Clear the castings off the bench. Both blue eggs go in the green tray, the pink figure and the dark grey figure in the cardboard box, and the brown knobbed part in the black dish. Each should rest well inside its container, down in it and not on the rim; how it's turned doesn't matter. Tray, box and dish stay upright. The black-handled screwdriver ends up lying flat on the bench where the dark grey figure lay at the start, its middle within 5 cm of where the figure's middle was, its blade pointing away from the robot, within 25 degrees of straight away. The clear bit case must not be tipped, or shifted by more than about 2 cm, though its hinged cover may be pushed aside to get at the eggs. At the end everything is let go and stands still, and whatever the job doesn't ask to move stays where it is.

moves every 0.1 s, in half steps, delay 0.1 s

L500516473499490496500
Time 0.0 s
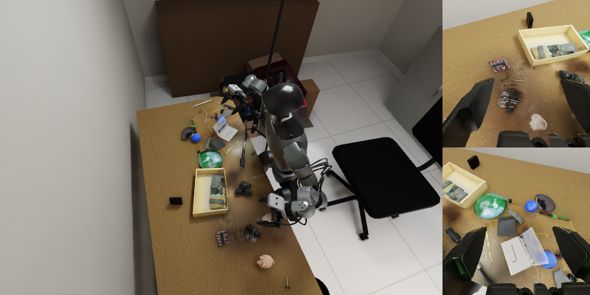C553 R510725477433557452444504583082e573723491 L540729344420557519520495598082e599728357

L500534445497480493500
L506556405497462487500
L513570382498450483500
L528572371497448477500e500490490
L540570370497450475500e496484481
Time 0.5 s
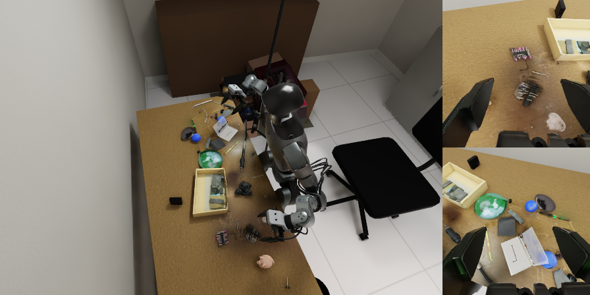C553 R510725477433557452444504583082e573723491 L541738329423563501497494600082e599728357

L547550394497462477495
L547536416497472485495
L531516449494486490500
L516504475495494495500
L504494491
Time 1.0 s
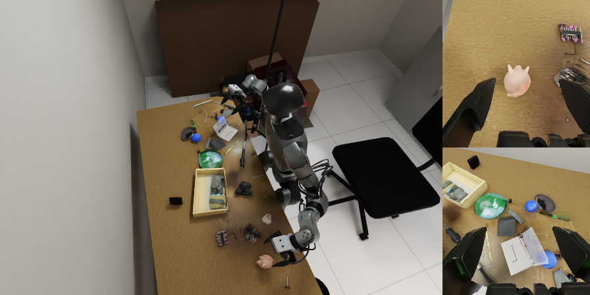C553 R510725477433557452444504583082e573723491 L549749311433573484473496596077e599726355

L501492494
L501494496
L499494496
L499494496
L500496498
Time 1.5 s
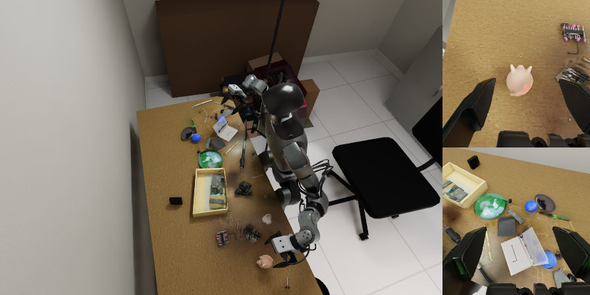C553 R510725477433557452444504583082e573723491 L550748310434573483472497596077e599726354

hold
hold
hold
hold
L491528492499494504500
L483556484499490506500
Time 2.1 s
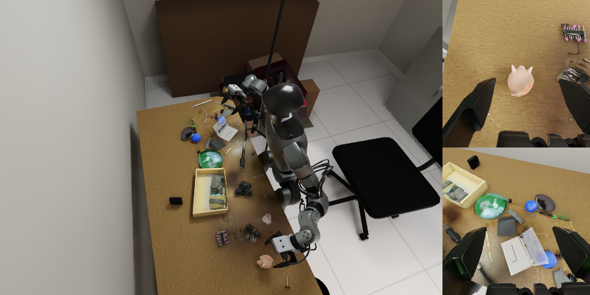C553 R510725477433557452444504583082e573723491 L550748309434573482472498596077e598726355

L483576486499490504500
L492580490500492500500
L495562497
L496546499
L498524502
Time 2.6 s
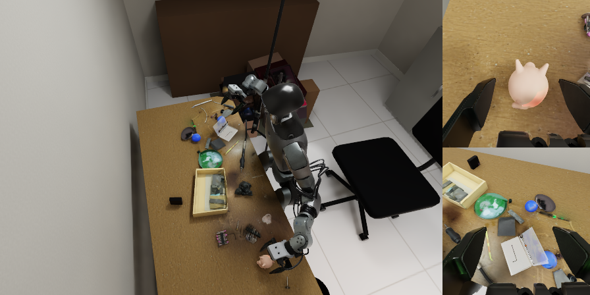C553 R510725477433557452444504583082e573723491 L547761307433571477466499594077e595732358

L498514502
L497508503
L497506503
L497504503
L497504503
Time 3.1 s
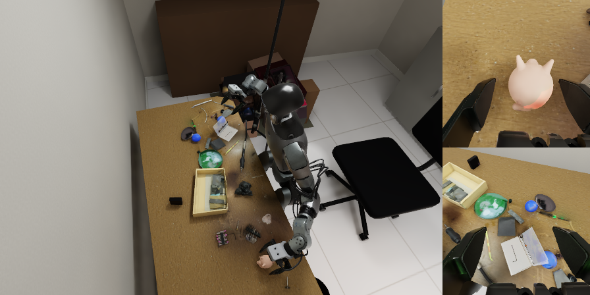C553 R510725477433557452444504583082e573723491 L547764307434571477466499594077e594733359

L497504503
hold
hold
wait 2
L500500500500500500460
L500500500500500500460
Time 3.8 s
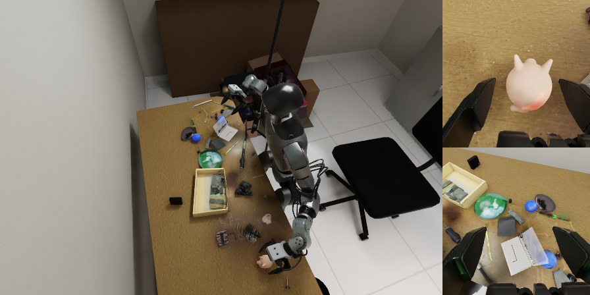C553 R510725477433557452444504583082e573723491 L547764307434571477466498594070e594733359

L500500500500500500460
L500500500502498500460
L500500500502500500460
L502500500500500500460
L492480507
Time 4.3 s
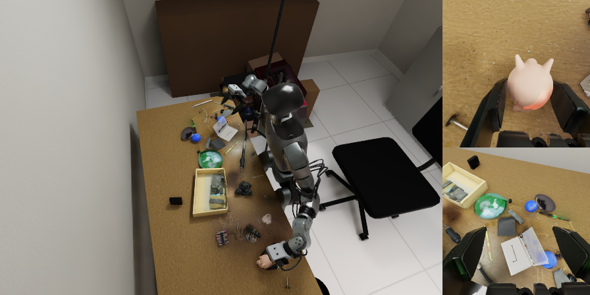C553 R510725477433557452444504583082e573723491 L547764307433571477466498594047e594733359

L481456512
L444442541498508500490
L412438565498516502490
L393454596500528500490
L392468610498534500490
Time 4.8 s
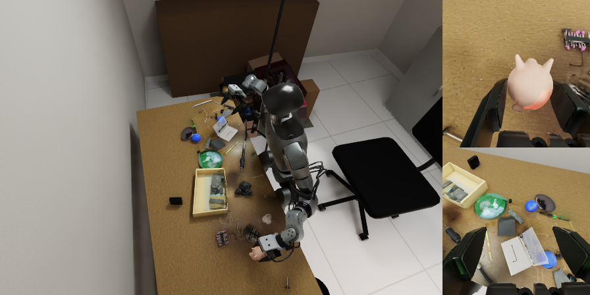C553 R510725477433557452444504583082e573723491 L537755315433571481471499596047e590733357

L392480620500542500490
L394484622500546500490
L396488623502550500490
L398488623502550500490
L396490621502548500490
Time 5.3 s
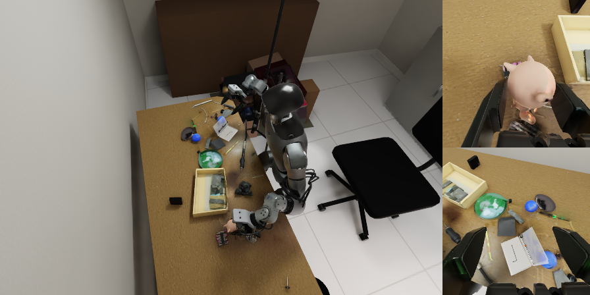C553 R510725477433557452444504583082e573723491 L512750339428570503502498600046e576734354

L397490617500546498490
L398506613497540495490
L397518615497536493490
L417548593497528495490
L437568564495522497490
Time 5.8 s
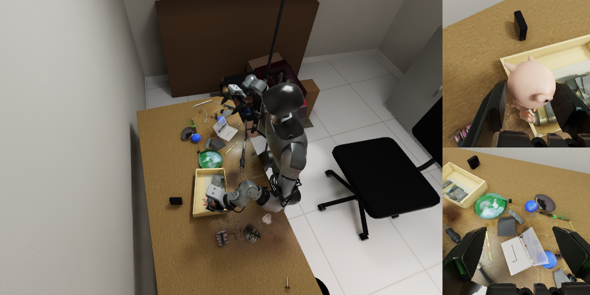C553 R510725477433557452444504583082e573723491 L489750364433570525532497595046e557732356

L465566531494512501490
L476544517495508503490
L484522507497504505490
L487514505499502506490
L489504504
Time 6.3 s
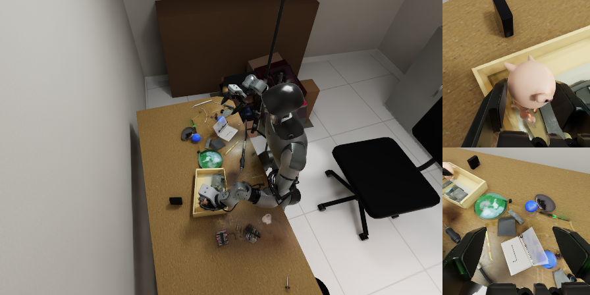C553 R510725477433557452444504583082e573723491 L484763370437572529539498592046e554735361

L493502503
L497502503
hold
hold
L500500502500500498514
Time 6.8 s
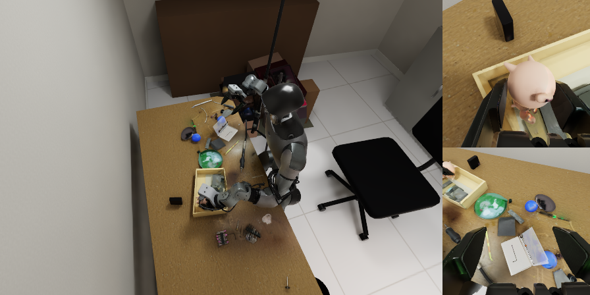C553 R510725477433557452444504583082e573723491 L483763370435571529539499592046e554735361

L500500502500502498514
L510478500500502500512
L516446499
L553430509497530503500
L585430522498558502500
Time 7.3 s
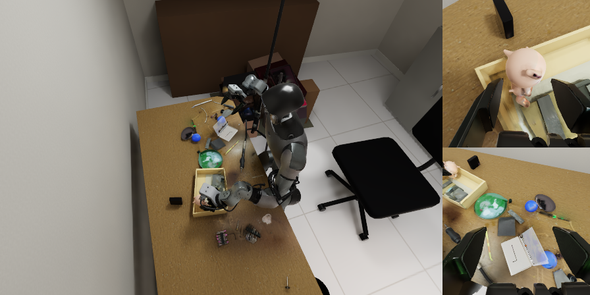C553 R510725477433557452444504583082e573723491 L486760370437572529540499592058e556734359

L607458546498586500509
L610478567502600500509
L615486576504604501513
L617480576504604501509
L617474576503602505511
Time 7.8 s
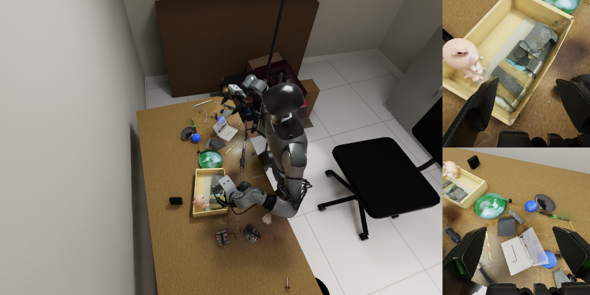C553 R510725477433557452444504583082e573723491 L510755378468575558586497552073e568727347

L619474575505602505507
L597494562505582505500
L575512549505562505500e509480488
L543514528503534505500e504482489
L522504513503516503500
